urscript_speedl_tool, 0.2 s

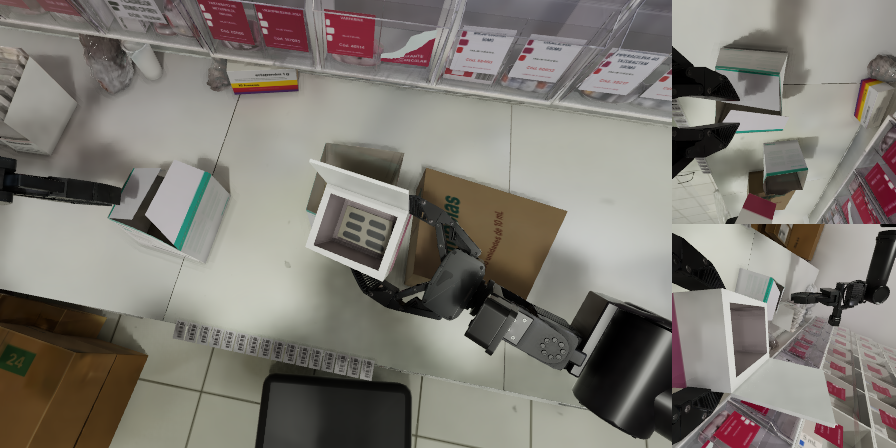R 34 487 170, -80 14 58, 47 -44 76, 93. L -349 522 235, 65 74 17, 76 -62 -21, 28. Camera 704, -1 94 34, 100 1 0

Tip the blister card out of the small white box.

speedl(in_tool([-0.094, 0.169, -0.180, -0.29, -0.25, -0.73]), a=5) # right
rq_move(58) # right
speedl(in_tool([0.000, 0.000, 0.000, 0.00, 0.00, 0.00]), a=5) # left
rq_move(185) # left
